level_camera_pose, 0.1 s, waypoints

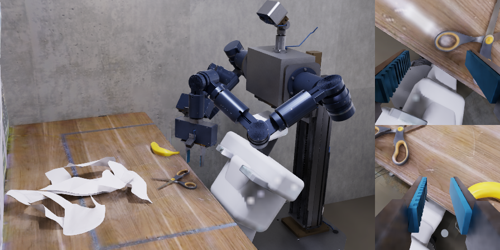R -15 689 1821, -39 77 -51, -79 0 62, 23. L 28 708 1540, -2 100 -1, -82 -1 57, 56. Camera 825, 0 34 94, 100 0 0
R496672705461577449421500562023 L507677635498600499418499557056

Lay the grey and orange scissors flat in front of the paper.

R497672705461577450422501562022 L507677634498600500417499556056
